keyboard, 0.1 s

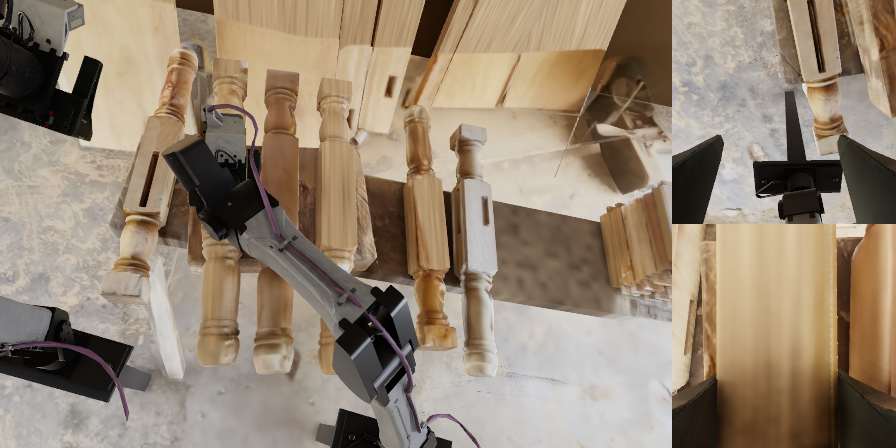R -57 712 379, -4 65 76, 100 -2 7, 67. L -281 549 368, 13 89 43, 96 -1 -27, 87. Camera 850, 19 90 40, 98 -21 0

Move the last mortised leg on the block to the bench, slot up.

R> r15 s6 x41
